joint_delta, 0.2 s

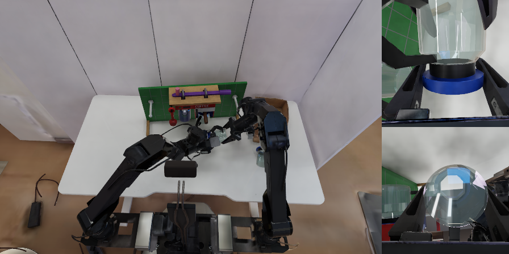R joints 7 139 -105 56 43 96, 394 -164 101, -10 66 -74, -99 -5 9, 68. L joints -49 142 -77 -38 2 43, 395 -118 81, 61 -64 -47, -75 -26 -61, 66. Camera -170 -31 992, 57 2 -82, 3 -100 0

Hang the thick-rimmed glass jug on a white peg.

R500503494506499497465 L499502503494505498459
